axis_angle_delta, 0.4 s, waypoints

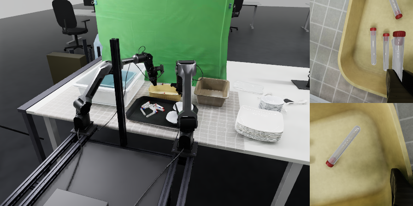R 446 -192 57, 33 -1 -94, -18 -98 -6, 8. L 461 1 109, 26 -19 -95, -94 -29 -19, 10. Camera -906 -398 774, 83 24 -50, 28 -96 0

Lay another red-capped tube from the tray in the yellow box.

right position: 0.0 0.0 0.0; gripper: 0.2
left position: 1.8 0.3 -6.7; rotation: 0.07 0.47 0.88 9.7; gripper: 0.3
